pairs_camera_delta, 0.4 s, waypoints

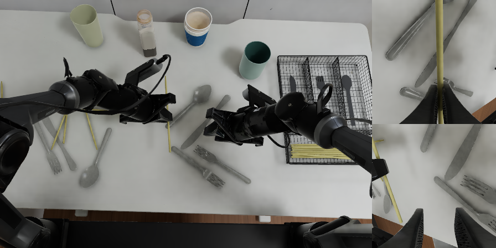R 67 22 757, -62 19 76, 76 41 51, 28. L -48 -18 793, 62 23 75, 78 -28 -56, 4. Camera 845, 2 -33 -94

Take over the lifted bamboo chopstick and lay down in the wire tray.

R: position x=-37 y=-6 z=-10 rotation rx=+4.0 ry=-6.5 rz=-6.4 | L: position x=+23 y=-6 z=-6 rotation rx=+1.5 ry=+4.5 rz=+3.2 grip=-4
